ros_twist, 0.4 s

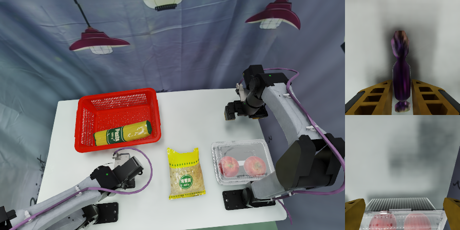R 305 -320 126, 0 0 -100, -4 -100 0, 92. L 123 182 13, 18 5 -98, -1 -100 -5, 19. Camera 32 -19 803, 42 -3 -91, -9 -100 -1

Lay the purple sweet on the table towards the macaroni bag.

right_twist: {linear: {x: 0.000, y: 0.000, z: 0.000}, angular: {x: 0.00, y: 0.00, z: 0.00}}
right_gripper: {position: 0.092}
left_twist: {linear: {x: 0.000, y: 0.002, z: -0.001}, angular: {x: 0.00, y: 0.00, z: -0.01}}
left_gripper: {position: 0.000}
